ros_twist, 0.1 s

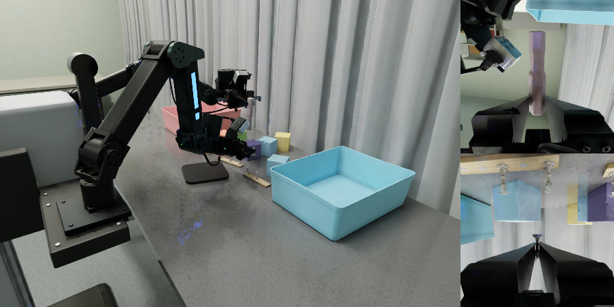R 499 -121 94, 94 -6 -34, 6 100 0, 4. L 512 -86 245, -16 -99 1, 98 -16 -6, 22. Camera -80 -836 470, 52 76 -39, 82 -57 -1

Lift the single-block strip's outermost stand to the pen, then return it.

right_twist: {linear: {x: 0.016, y: 0.103, z: 0.066}, angular: {x: -0.06, y: -0.17, z: 0.16}}
right_gripper: {position: 0.000}
left_twist: {linear: {x: 0.000, y: 0.000, z: 0.000}, angular: {x: 0.00, y: 0.00, z: 0.00}}
left_gripper: {position: 0.000}
